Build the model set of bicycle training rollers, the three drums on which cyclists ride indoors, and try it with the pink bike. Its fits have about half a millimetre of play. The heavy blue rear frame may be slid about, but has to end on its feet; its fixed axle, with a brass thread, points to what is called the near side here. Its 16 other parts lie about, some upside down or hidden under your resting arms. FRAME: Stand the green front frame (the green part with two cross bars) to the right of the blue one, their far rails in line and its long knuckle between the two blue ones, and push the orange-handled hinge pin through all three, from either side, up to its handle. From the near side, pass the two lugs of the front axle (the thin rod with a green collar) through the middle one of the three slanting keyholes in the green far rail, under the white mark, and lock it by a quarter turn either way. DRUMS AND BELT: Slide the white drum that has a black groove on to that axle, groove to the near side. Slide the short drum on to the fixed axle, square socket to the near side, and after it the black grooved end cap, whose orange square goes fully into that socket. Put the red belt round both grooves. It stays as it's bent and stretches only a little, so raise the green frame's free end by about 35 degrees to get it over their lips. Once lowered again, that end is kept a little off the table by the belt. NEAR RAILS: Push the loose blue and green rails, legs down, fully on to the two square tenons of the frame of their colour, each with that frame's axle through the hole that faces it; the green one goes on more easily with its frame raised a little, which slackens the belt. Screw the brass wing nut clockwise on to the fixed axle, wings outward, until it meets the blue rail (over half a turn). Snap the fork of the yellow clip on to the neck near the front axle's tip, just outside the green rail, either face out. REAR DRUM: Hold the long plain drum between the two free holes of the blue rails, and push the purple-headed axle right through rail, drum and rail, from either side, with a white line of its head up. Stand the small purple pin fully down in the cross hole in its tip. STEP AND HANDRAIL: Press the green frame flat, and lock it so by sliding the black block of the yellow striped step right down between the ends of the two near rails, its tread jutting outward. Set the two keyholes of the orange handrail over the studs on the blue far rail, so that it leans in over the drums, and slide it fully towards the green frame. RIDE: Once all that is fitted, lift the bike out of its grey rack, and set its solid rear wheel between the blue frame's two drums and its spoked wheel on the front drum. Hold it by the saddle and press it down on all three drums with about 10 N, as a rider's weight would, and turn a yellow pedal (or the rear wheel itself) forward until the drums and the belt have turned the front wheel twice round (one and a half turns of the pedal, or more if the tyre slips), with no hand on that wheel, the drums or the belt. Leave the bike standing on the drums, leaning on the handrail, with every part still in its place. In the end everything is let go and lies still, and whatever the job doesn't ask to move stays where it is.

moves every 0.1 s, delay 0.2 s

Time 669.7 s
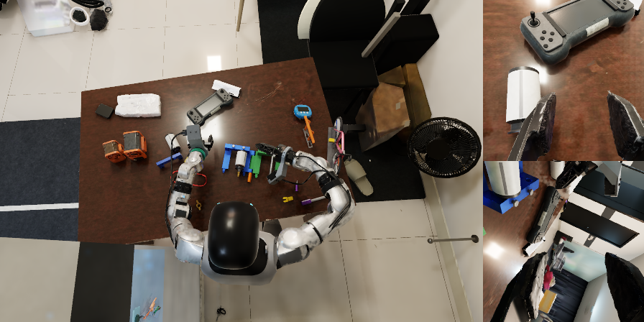C572 R510729338418534545458410492054e567700280 L452759360503556583600491502051e440734280

L474499492498489505500e501504496
L484497495499493504500e501503498
L494496498501497502500e501502498
L498496499
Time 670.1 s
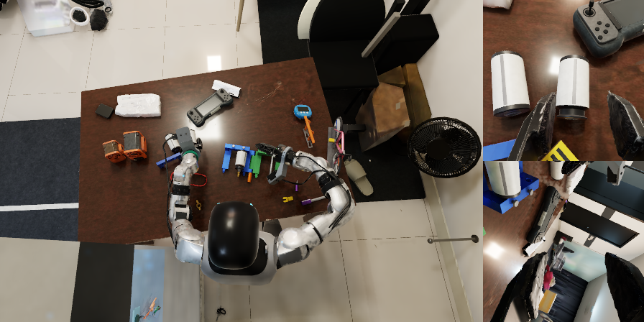C572 R510729338418534545458410492054e567700280 L441761357487560579598498518051e441735279

L501496500
L501495501
L501494502
L502495502
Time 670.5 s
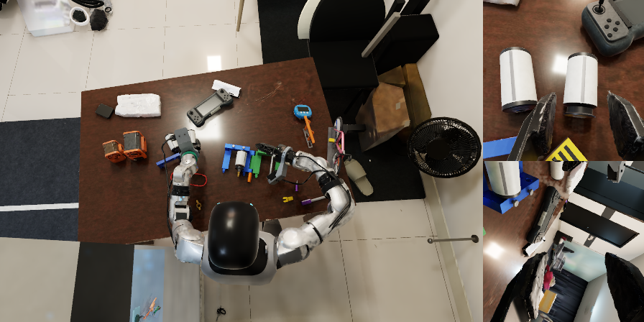C572 R510729338418534545458410492054e567700280 L441761357486560578598498519051e441735279

L501495502
L501494502
L502495501
L502495501
L502495502
L502495502
L502495501
L502495501
L502495502
L502495502
L502495501
L502495501
L502495502
L502495502
L501502503498501503500
L501508505495500505500
L502508504496501504500
L501509503496501504500
L501507504496501504500
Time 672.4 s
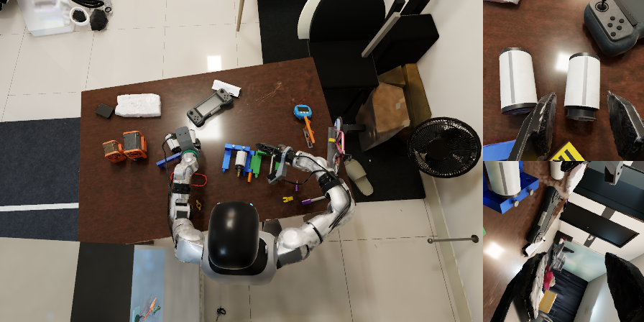C572 R510729338418534545458410492054e567700280 L440763358484563576598501520051e442735280

L501506505496501504500
L502504504498501503500
L502504503499501503500
L502503504500502503500
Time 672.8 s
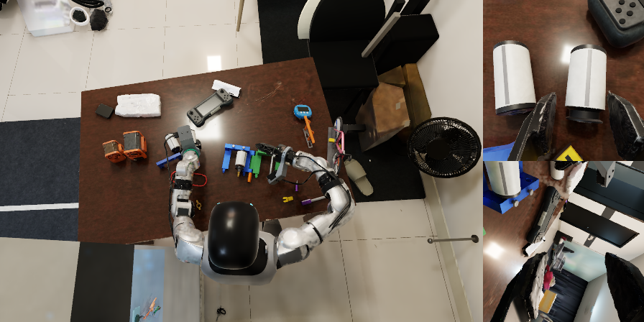C572 R510729338418534545458410492054e567700280 L440768358482568571598506520051e443733283

L503502505500502503500
L503500505
L502500505
L503498505
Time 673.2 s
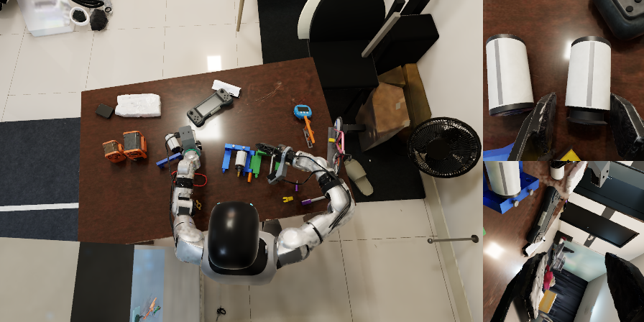C572 R510729338418534545458410492054e567700280 L440770358481569569598507520051e444732284

L503496504502502501500
L504494504503502501500
L504493504503502501500
L503493504503501501500
